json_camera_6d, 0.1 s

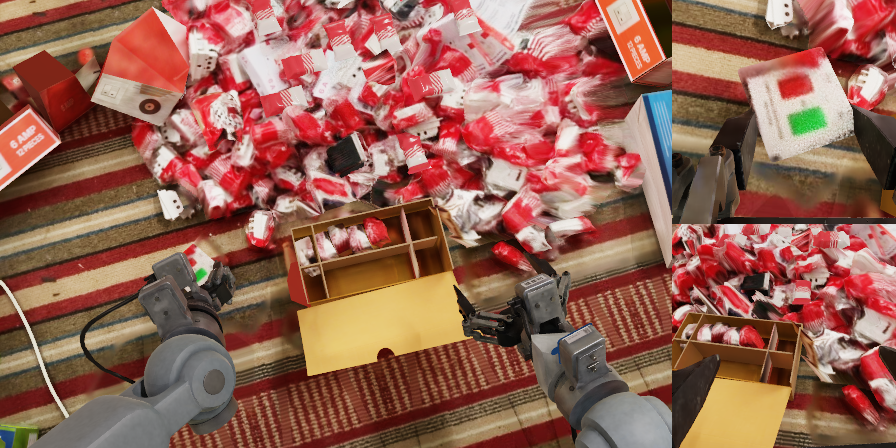R 196 58 1123, -35 -56 75, 91 -40 12, 101. L -192 70 1228, -12 -33 94, 89 -45 -5, 56. Camera 1328, 0 -26 -97
{"right": {"position": [0.196, 0.058, 1.123], "rotation": [-0.234, -0.722, -0.651, 0.906, -0.404, 0.123], "gripper": 0.101}, "left": {"position": [-0.192, 0.070, 1.228], "rotation": [-0.441, -0.827, -0.349, 0.890, -0.453, -0.051], "gripper": 0.056}}

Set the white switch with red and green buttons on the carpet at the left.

{"right": {"position": [0.196, 0.058, 1.123], "rotation": [-0.234, -0.722, -0.651, 0.906, -0.404, 0.123], "gripper": 0.101}, "left": {"position": [-0.238, 0.111, 1.219], "rotation": [-0.438, -0.825, -0.357, 0.892, -0.450, -0.054], "gripper": 0.016}}
